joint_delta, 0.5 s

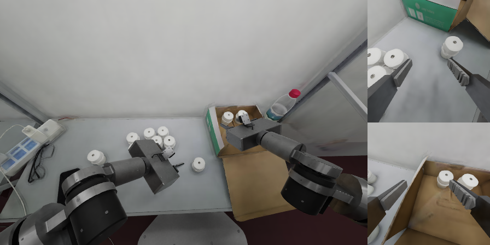R joints -76 95 -153 72 -33 -50 -119, 543 -135 133, 74 25 -62, 32 -95 0, 66. L joints -95 -96 143 -88 -2 54 1, 423 83 97, 39 -54 -75, -81 -58 0, 60. Camera 260 78 584, 54 -5 -84, -4 -100 4

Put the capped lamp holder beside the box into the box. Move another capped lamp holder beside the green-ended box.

R413520442577530495353499 L606501405405724535297499
